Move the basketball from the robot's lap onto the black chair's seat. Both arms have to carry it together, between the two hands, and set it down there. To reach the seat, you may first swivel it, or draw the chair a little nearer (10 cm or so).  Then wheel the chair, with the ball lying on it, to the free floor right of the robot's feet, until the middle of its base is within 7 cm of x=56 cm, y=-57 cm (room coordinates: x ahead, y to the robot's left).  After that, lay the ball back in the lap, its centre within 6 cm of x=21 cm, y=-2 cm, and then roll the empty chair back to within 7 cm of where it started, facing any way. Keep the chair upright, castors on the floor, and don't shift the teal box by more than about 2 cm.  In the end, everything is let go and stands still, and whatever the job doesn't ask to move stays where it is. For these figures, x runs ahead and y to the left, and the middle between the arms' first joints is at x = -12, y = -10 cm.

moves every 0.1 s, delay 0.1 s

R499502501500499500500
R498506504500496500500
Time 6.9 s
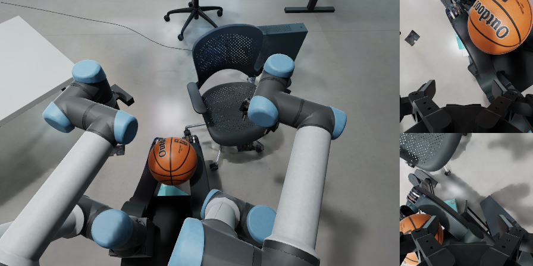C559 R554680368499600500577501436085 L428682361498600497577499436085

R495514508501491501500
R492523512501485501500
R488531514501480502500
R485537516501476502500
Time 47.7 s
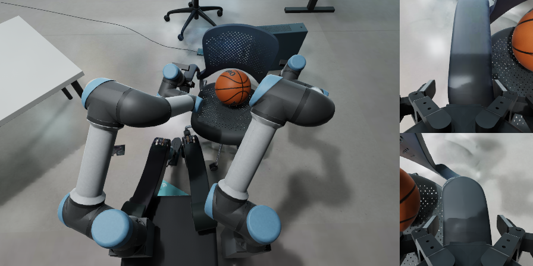C559 R617749481507593536598500481085 L480750486515585551596499473085

R496496492500505500500 L491501516500504501500
R495496491501505500500 L492501517500505501500
R495496490500506499500 L492501519500505500500
R496496492501505499500 L492501516500504501500
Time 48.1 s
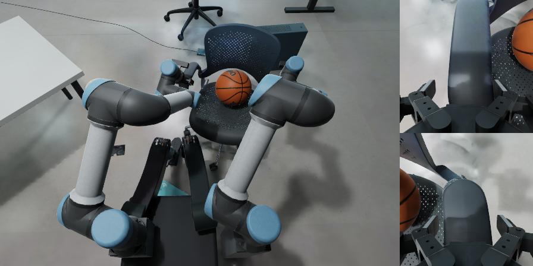C559 R616749478509593536597500474085 L479750491518585550594500467085

R496496492500505500500 L492501516500504500500
R495496491501506500500 L493501516500504501500
R495495490500506500500 L493501518500505500500
R495496492500505499500 L493501516500504501500
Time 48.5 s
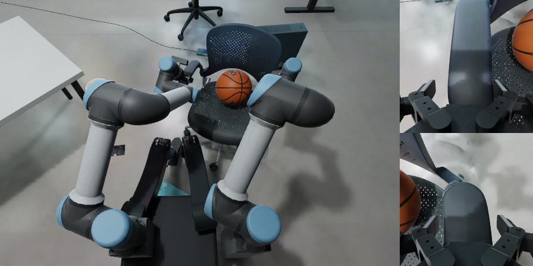C559 R614749475512593535595500467085 L479750497521585549592500461085

R495496492500505500500 L493501516500504500500
R494497491500506500500 L493501517500504501500
R494496490501506500500 L494501518500505500500
R495496492501505499500 L494501516500504501500
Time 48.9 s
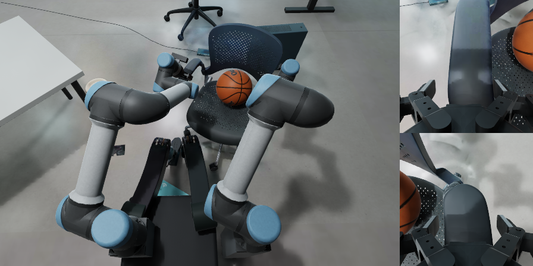C559 R613749472514593534592500461085 L479750502524585547589500455085

R495496493501505499500 L494501516500504500500
R495496493500505499500 L494501516500504501500
R494496492500505500500 L495501516500505500500
R494496492500504500500 L494501515500504501500
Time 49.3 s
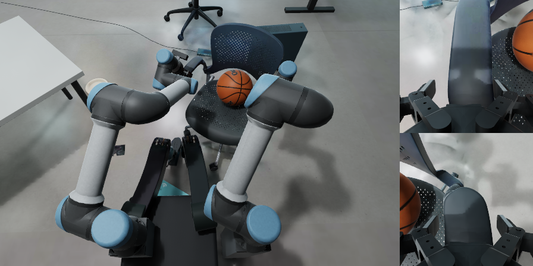C559 R612749469517593533589500455085 L480750507527585545586500449085

R496496495500503500500 L494501511
R496496496500503499500 L494501510500502501500
R496496496501503499500 L494501510500502500500
R495496495501503500500 L494501511500503500500
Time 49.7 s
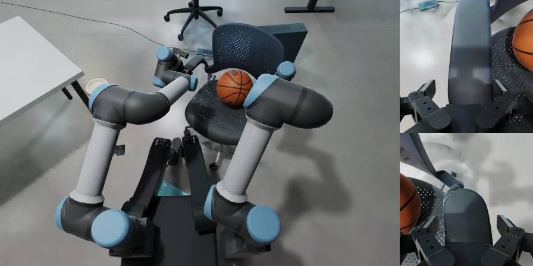C559 R611749467518593532587500451085 L481750511529585544584500445085

R496496496501503500500 L494501510
R496497496 L494501509501502501500
R497497496500502499500 L493501509
R497497496500502500500 L493501508500502501500
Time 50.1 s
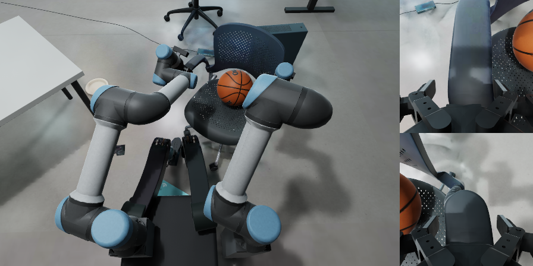C559 R610749465519593532586500449085 L481750513531585544582500442085

R497496497 L493501508
R497496498 L493501506
R498496499 L494501503500500500500
R499497500 L495501501
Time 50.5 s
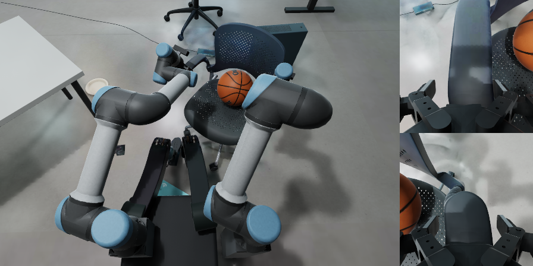C559 R609749465519593532585500448085 L481750515531585543581500441085

R499497499 L495501501
R499498499 L496502501
L497502500
L497501499
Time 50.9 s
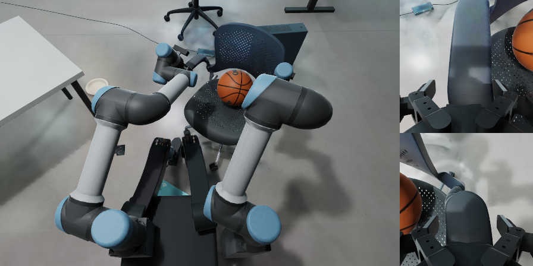C559 R609748464519593532585500448085 L481750515532585543581500441085

L498501499
L499501499
L500500499
L501500498
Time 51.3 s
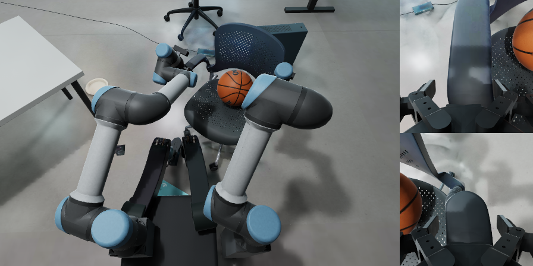C559 R609748464519593532585500448085 L481750514531585543581500441085

L502500498
L503499498
L503498498
L503498498
